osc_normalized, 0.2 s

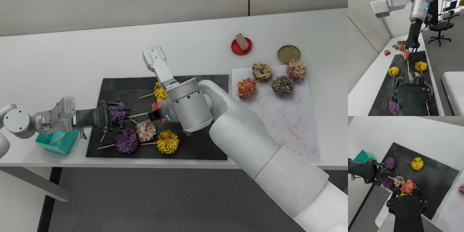R 530 15 116, 37 45 -81, 55 -81 -20, 34. L 521 113 109, 27 -90 -33, -95 -20 -24, 27. Camera 155 -205 853, 43 22 -88, 10 -98 -19

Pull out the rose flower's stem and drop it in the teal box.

[0.000, 0.000, 0.000, 0.000, 0.000, 0.000, 1.00, 0.020, -0.083, -0.029, 0.000, 0.000, 0.000, 0.22]
